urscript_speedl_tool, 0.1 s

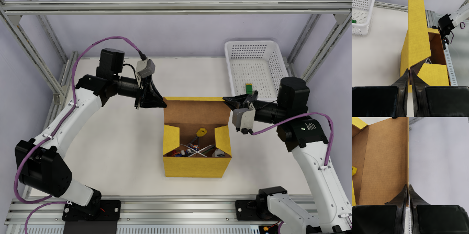R 145 612 424, -90 23 36, 1 -83 55, 2. L -42 649 442, 97 23 -7, -1 -24 -97, 3. Camera 954, -1 86 51, 100 1 0

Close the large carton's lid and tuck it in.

speedl(in_tool([-0.005, -0.019, 0.000, -0.39, 0.01, -0.80]), a=5) # right
rq_move(255) # right
speedl(in_tool([0.000, 0.000, 0.000, 0.00, 0.00, 0.00]), a=5) # left
rq_move(255) # left
